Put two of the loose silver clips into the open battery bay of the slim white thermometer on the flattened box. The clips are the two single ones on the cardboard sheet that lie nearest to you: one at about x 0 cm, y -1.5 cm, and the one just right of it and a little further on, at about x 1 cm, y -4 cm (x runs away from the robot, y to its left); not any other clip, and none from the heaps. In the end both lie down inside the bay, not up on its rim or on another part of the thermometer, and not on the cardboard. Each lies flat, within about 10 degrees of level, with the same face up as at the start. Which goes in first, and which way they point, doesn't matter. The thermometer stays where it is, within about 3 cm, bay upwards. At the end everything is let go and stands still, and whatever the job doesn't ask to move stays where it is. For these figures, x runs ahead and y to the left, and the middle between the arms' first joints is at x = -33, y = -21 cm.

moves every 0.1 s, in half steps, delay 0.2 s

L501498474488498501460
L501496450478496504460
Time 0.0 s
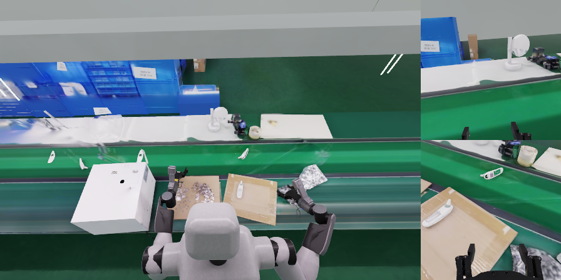C551 R605771373467557575591497542071e591757255 L444775414511529595599501488071e434767271

L503490433474496504460
L504490428470496507473
L502490449479498505485
L505492449479500505494
L505500435469500508500
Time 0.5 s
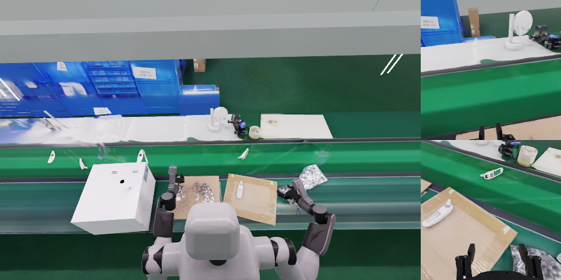C551 R605771373467557575591497542071e591757255 L444775401506549587600503491017e434767267

L506494456482500506500
L507492463482502506500
L508504443470502510500
L501508423459506518500e321424560
L500516404448508520500e334414571
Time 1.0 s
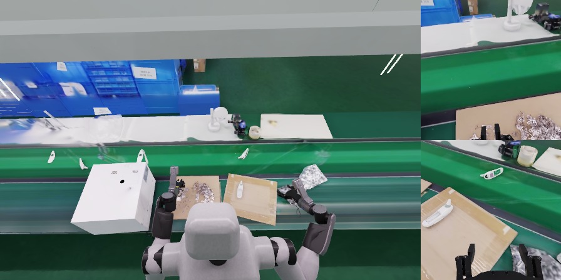C551 R605771373467557575591497542071e591757255 L446775390505564577600503491013e429765269

L497526391439510525500e315372592
L494534379433512527500e282296626
L484546369428510530500e293256640
L457562358421504535500e331244638
L426560381434494535500e382286596
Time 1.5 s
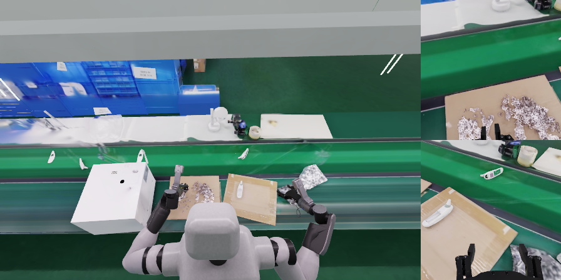C551 R605771373467557575591497542071e591757255 L454775382510577563598502482013e405751280

L409560398440488533500e431334568
L433550425450490524500e471388556
L474546457464494509500
L496548474474494502500
L501544474477494499500
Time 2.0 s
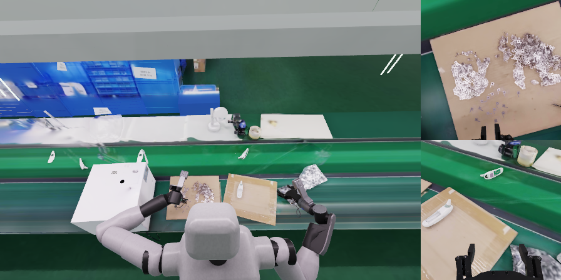C551 R605771373467557575591497542071e591757255 L449788359496598522597508479013e386719300

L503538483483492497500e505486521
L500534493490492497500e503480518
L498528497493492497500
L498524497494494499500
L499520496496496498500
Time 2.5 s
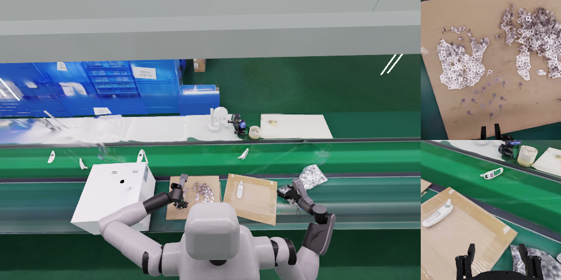C551 R605771373467557575591497542071e591757255 L449798354498600506599503484013e388716305

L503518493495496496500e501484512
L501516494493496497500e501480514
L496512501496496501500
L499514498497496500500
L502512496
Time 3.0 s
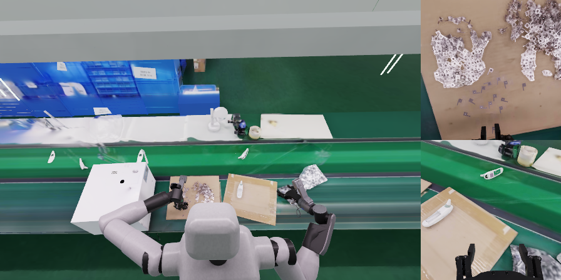C551 R605771373467557575591497542071e591757255 L449802353499600501599501488013e388715307

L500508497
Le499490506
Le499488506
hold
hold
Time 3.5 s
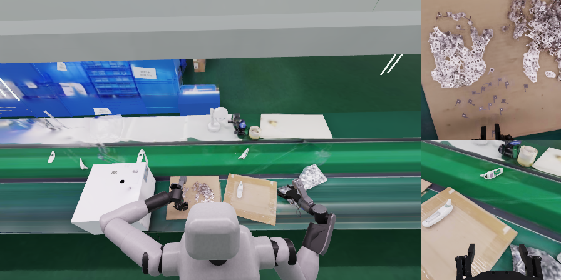C551 R605771373467557575591497542071e591757255 L449804353500600500599500490013e388715307

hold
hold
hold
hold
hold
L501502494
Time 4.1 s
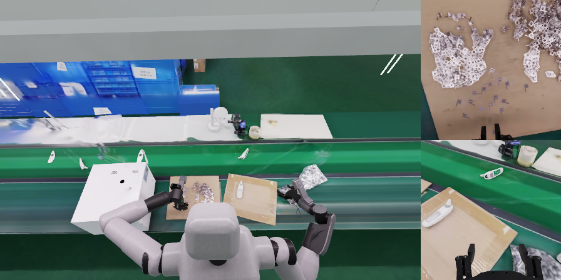C551 R605771373467557575591497542071e591757255 L449804353500600500599500490013e388714308

L502504489
L501504487
L499506486
L501506484499502498500
L499506486e497486502
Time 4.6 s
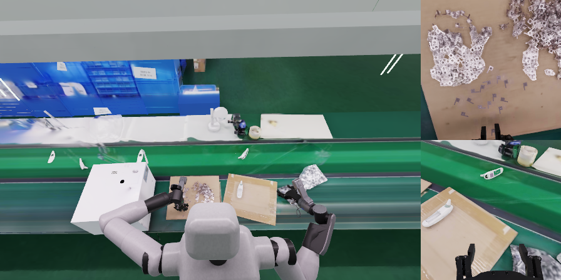C551 R605771373467557575591497542071e591757255 L449804351500600501599500490013e388714307

L498506484e497484502
L496504488
L499504491
L500506490501502502500
L499508486
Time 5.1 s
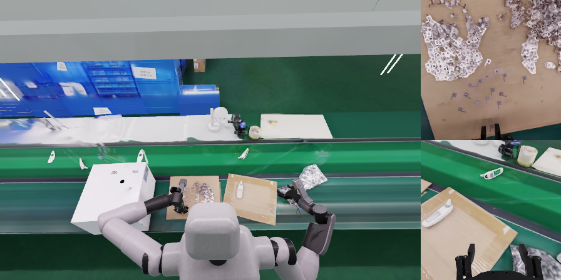C551 R605771373467557575591497542071e591757255 L449806348501600500599499489013e388712307

L499508486
L498510487
L501510487499502498500
L501510487
L499510488e501494504
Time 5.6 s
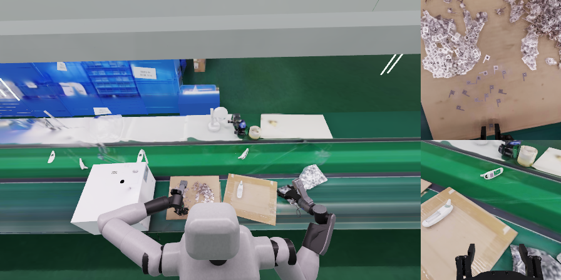C551 R605771373467557575591497542071e591757255 L450807346500600501599500488013e387713307

L499514488e502494506
L498510494500502503500
L500508497
L500508500
L498508501
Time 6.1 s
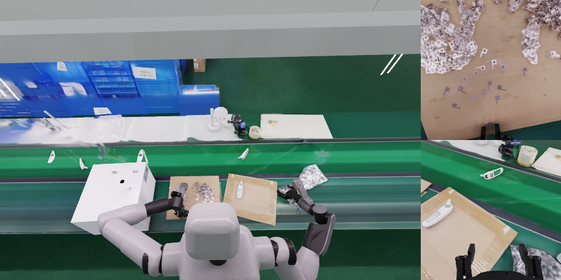C551 R605771373467557575591497542071e591757255 L450810344500600500599500487013e387712307

L499506498
L499506498
L500506497
L500506497
L500506497
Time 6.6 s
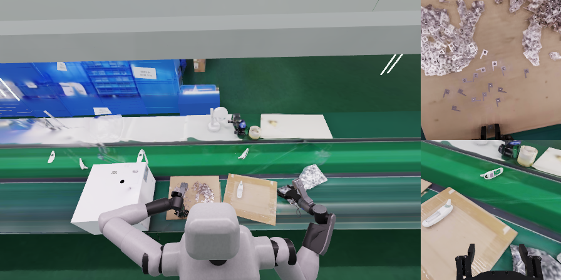C551 R605771373467557575591497542071e591757255 L450811344500600500599500487013e388713307

L499506498
L499506498
L499506498
L500500500
hold
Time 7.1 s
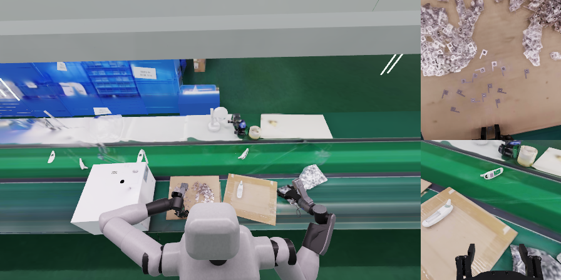C551 R605771373467557575591497542071e591757255 L450812344500600500599500487012e388713308

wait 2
L500502500
L500504500
L500506500500500500495
L500506500500500500495
L497506500500500500495
L496504498500500500495
L496504498500500500495
L496504498500500500495
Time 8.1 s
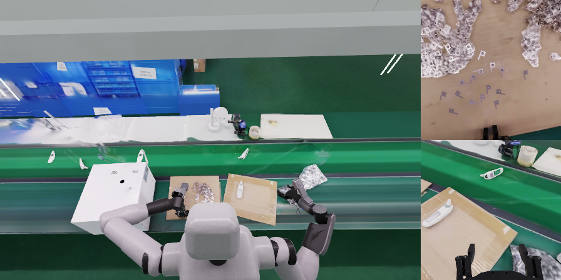C551 R605771373467557575591497542071e591757255 L450812345500600500599500486006e388713308

L496504498500500500508
L496504498
L496504498
L496504498
L496504498
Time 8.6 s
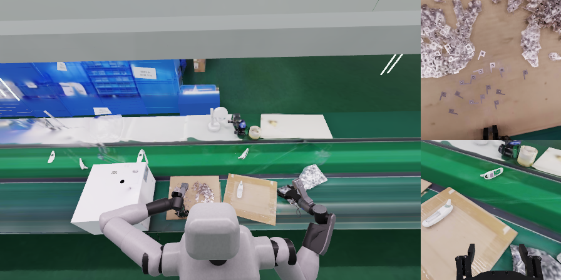C551 R605771373467557575591497542071e591757255 L450812345501600500599499486006e388713308

L496504498
L496494498
L496486498
L518474504503510500500
L538464512504522499500
L560464518506532498500
L565470525508534497500
L551480520505524496500
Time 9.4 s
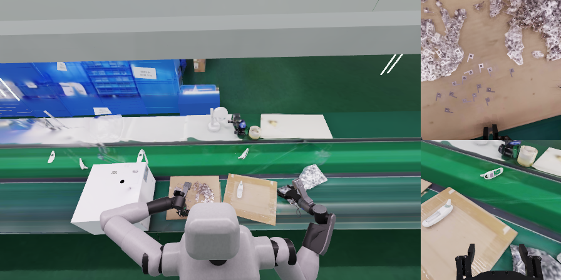C551 R605771373467557575591497542071e591757255 L454807345501600501597500477006e389712310

L551482520505524496500
L560482525508530497500
L552486521506524498500
L552488521505524496500
L560488528505530496500
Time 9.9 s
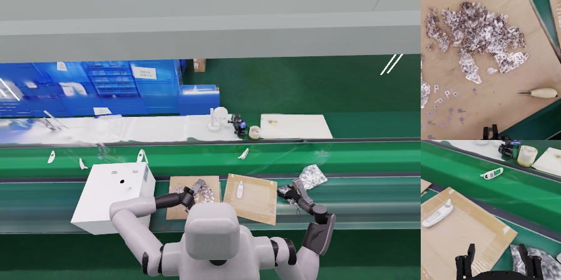C551 R605771373467557575591497542071e591757255 L468803350504600505589499454006e396712319

L551488522506524498500e533492533
L551490522506524498500
L559492527506532498500
L550494521503524498500
L552492521505524496500
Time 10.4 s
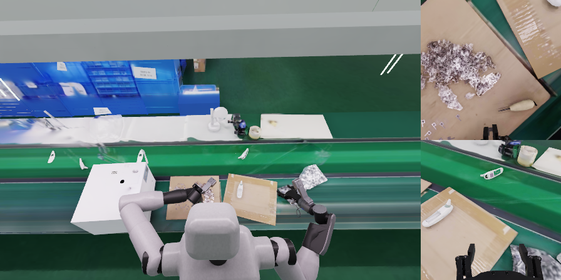C551 R605771373467557575591497542071e591757255 L481801356507599508575500434006e404712326

L562494527508530497500e546484533
L553494518505524496500e542476531
L546494523506524501500
L556496529507530500500
L551496520503524498500
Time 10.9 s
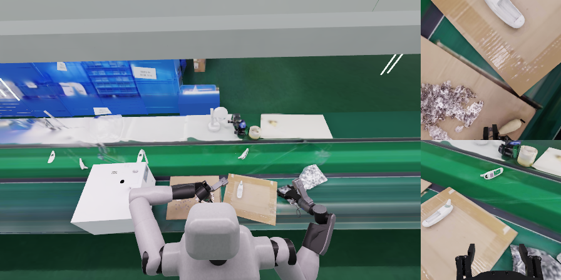C551 R605771373467557575591497542071e591757255 L495799361512599510558501419006e414710333

L551498520503522498500e546466526
L560500525506528498500e560454531
L544496527507524500500
L543498525504524499500
L557500528506530498500e563462519
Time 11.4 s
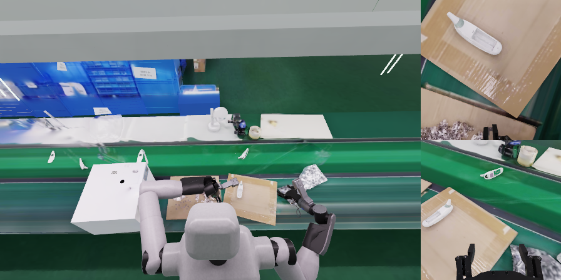C551 R605771373467557575591497542071e591757255 L509799367516598511537504407006e426705339

L549498524506524498500e559460517
L544498527508524501500
L555502532507530500500
L549500524504524499500
L543502525506522501500
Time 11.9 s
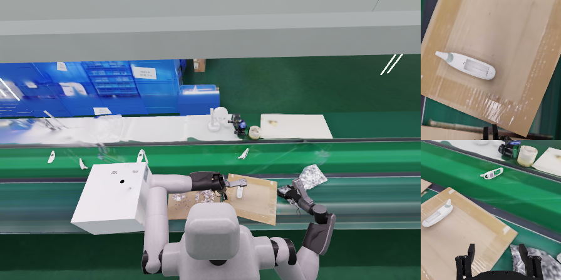C551 R605771373467557575591497542071e591757255 L522799372521597511515508401006e439698343

L546502526506524498500
L546502523506524498500e540514501
L523502515503514500500e517520500
L525504507499510498500
L526504508502512499500
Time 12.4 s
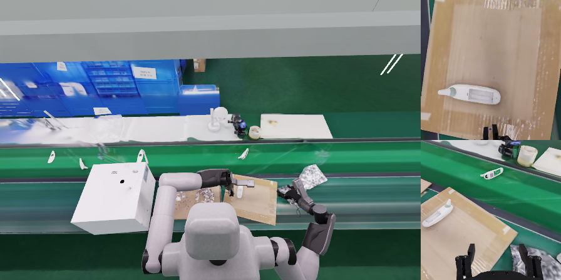C551 R605771373467557575591497542071e591757255 L533799378524597511494512401006e451697343

L524506510503512500500
L517506507502510499500e512520499
L515504507502508499500e504524499
L514504502499504498500
L515502504500506500500
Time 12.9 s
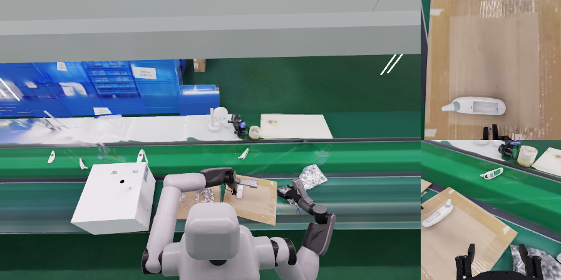C551 R605771373467557575591497542071e591757255 L538799381525596510485514402006e456699343

L516502505502508499500
L511504505502506499500e506520498
L504504502e499520498
L504504495
hold
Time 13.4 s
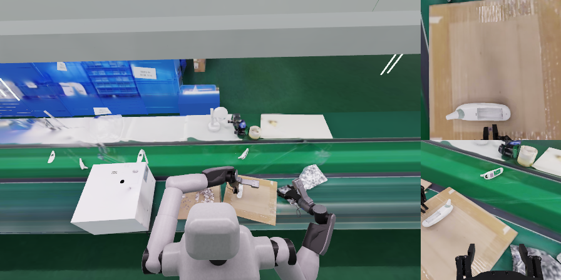C551 R605771373467557575591497542071e591757255 L541800382526596510480515403006e457702343

hold
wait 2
L506508498
L515514497498502501500
L517518493
L514520495
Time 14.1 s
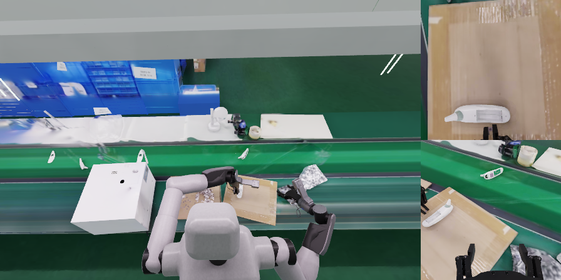C551 R605771373467557575591497542071e591757255 L542801382527596509480515403006e458704342

L506516495500502500500e502530496
L508514494
L505514496497502500500
L503516498
L508512494
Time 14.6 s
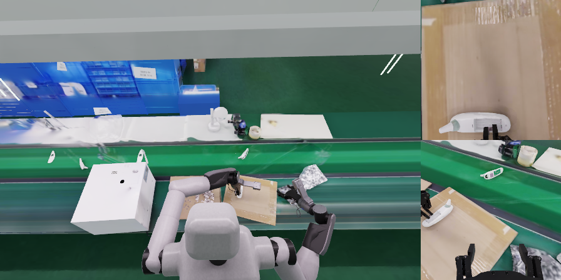C551 R605771373467557575591497542071e591757255 L544805382526596509478515403006e460709341

L505510494
L504508495
L502506499
hold
L503500498
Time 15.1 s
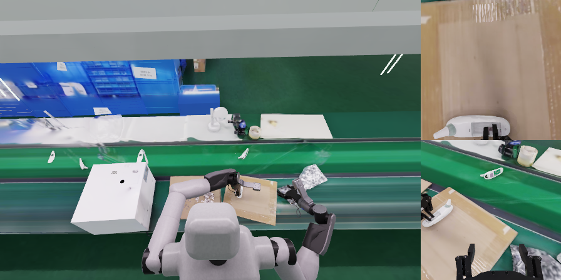C551 R605771373467557575591497542071e591757255 L544807381526596508478514403006e460714340

hold
hold
L503500498
L503500498
L503500498500502500514
L500500500500502500507
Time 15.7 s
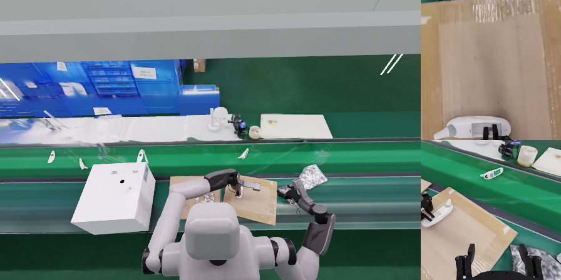C551 R605771373467557575591497542071e591757255 L545807381526596508478514403006e460714340

hold
hold
hold
hold
hold
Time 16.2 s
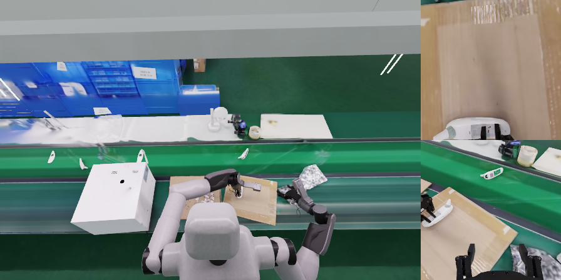C551 R605771373467557575591497542071e591757255 L545807381527596507477514404013e460715340

L497486500
L493474497
L477470492498488501500
L461476487497476502500
L447482482496468501500e434524498
L440484475493464500500e427534491
L436490470493462500500
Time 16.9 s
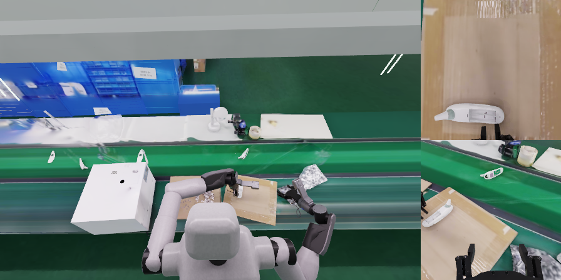C551 R605771373467557575591497542071e591757255 L539803379524597509489512401013e453714341

L436490470493464500500
L436492470491464501500
L436494473493462500500
L424494481496462505500
L415494482495460506500e440480492
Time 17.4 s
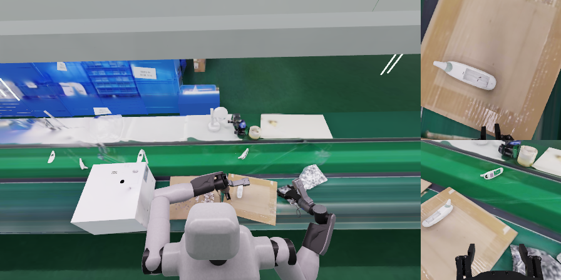C551 R605771373467557575591497542071e591757255 L523800372520597509522505403013e436722338

L417496481495460506500
L424498484495462504500
L431500476494462502500e447484484
L430502479494462502500e450460492
L423500486496464505500
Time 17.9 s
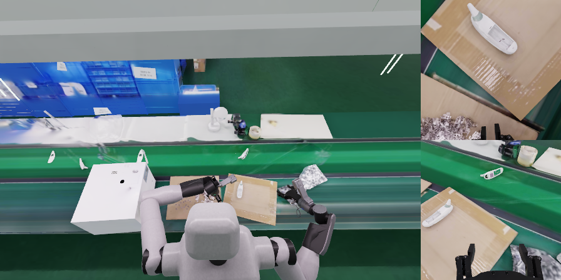C551 R605771373467557575591497542071e591757255 L505800367514599510555501416013e423719334

L423500486496464505500
L425502482495462504500
L427504481495462504500
L427506481494462505500
L427506481492462503500
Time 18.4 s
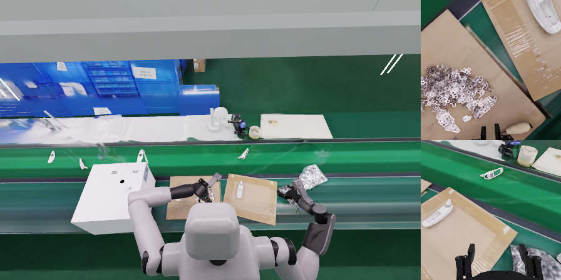C551 R605771373467557575591497542071e591757255 L487800362508599509580499440013e410714330

L427508484494462502500
L425510482494462505500
L434512481492466503500e466486473
L445512486494470502500e472488476
L453508492497476502500
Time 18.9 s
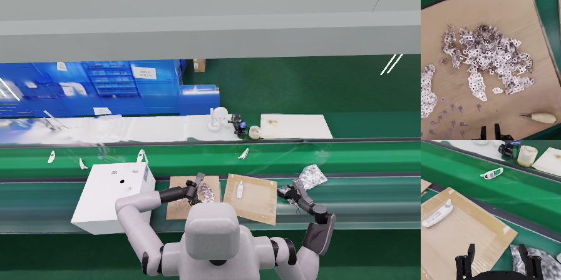C551 R605771373467557575591497542071e591757255 L469802358503600504596498471013e400712323

L474504494498488501500
L480508492498490501500
L480510492497488502500
L477510492497488502500
L482508496498490501500
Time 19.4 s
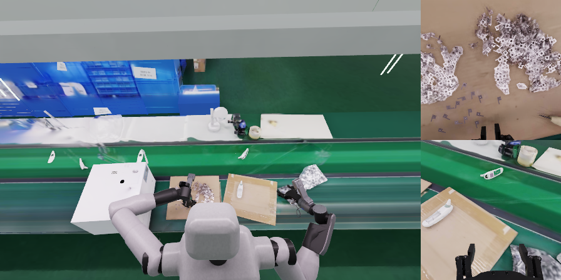C551 R605771373467557575591497542071e591757255 L461804357502600503599499487013e395711318

L484506495498492501500
L484506495497492500500
L484506495498492501500
L485508496498490501500
L492506496
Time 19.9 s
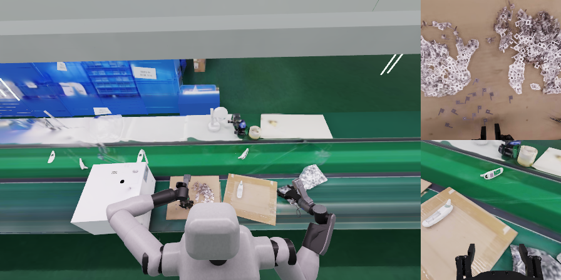C551 R605771373467557575591497542071e591757255 L457805356501600501600499495013e394711316

L495502496
hold
hold
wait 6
L500506500
L499512498500496500500
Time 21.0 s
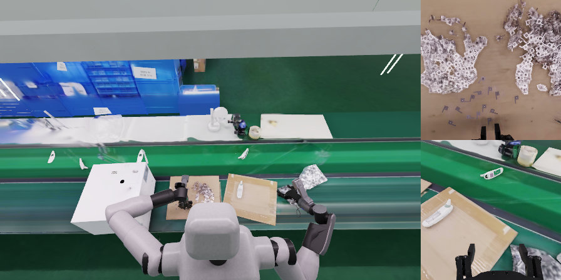C551 R605771373467557575591497542071e591757255 L455806355500600501600500499013e393711315

L499514498498494501500
L500516497498494501500
L500516497500494500500
L500514497
L502512499500496500500
L500512500
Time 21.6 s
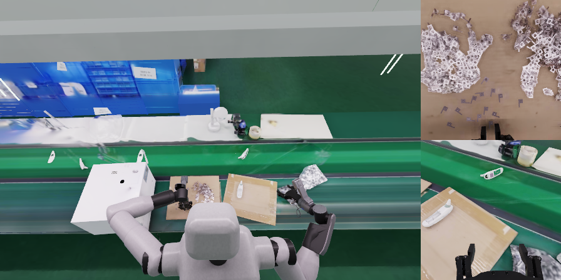C551 R605771373467557575591497542071e591757255 L455809355500600500600500504013e394713316

L502510499
L502508499e501514494
L503506500e501516494
L503504500
L500504500
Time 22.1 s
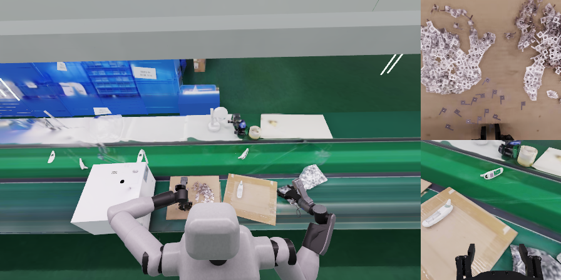C551 R605771373467557575591497542071e591757255 L455811355500600500600500505013e394714315

L500504500
L501506502
L500500500
hold
hold
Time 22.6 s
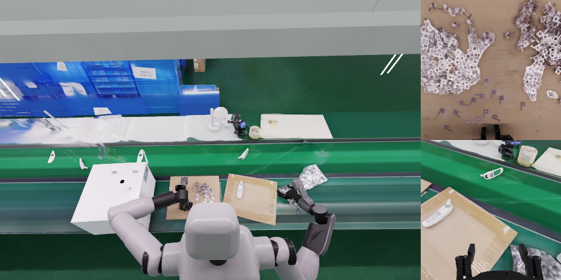C551 R605771373467557575591497542071e591757255 L455812355500600500600500505012e394715315

hold
L501502502
L500504500
L500506500500500500495
L500506500500500500495
L500506500500500500495
L500504500500500500495
L499504498500500500495
L499504498500500500495
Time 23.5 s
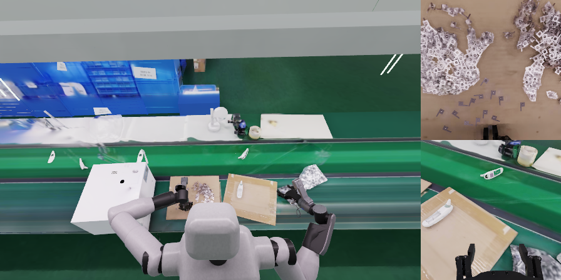C551 R605771373467557575591497542071e591757255 L455812355500600501600500505006e394716315

L499504498500500500508
hold
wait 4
L499494498
L499486498
L515476504500510500500
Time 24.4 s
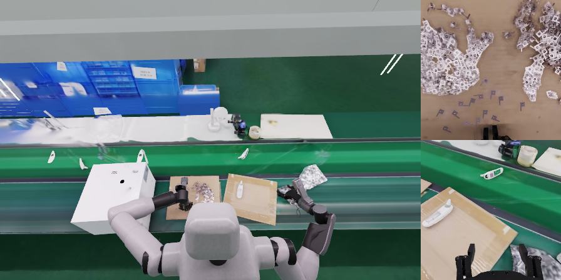C551 R605771373467557575591497542071e591757255 L455812355500600501600500505006e394716315

L531468512504522499500
L552466517509532499500
L558468519509536499500
L567472521507538500500
L568476522509538499500
